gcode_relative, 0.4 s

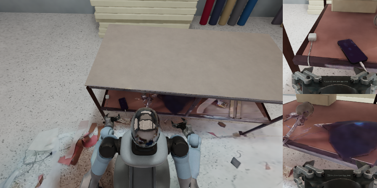R 307 -324 87, 80 22 -56, 27 -96 1, 104. L 374 278 70, 82 1 -58, 1 -100 0, 104. Camera -172 29 1271, 54 -2 -84, -1 -100 1

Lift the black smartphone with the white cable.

T2 G91 G1 X68.7 Y-57.7 Z-13.8 A-0.3 B0.2 C12.9 S103.6
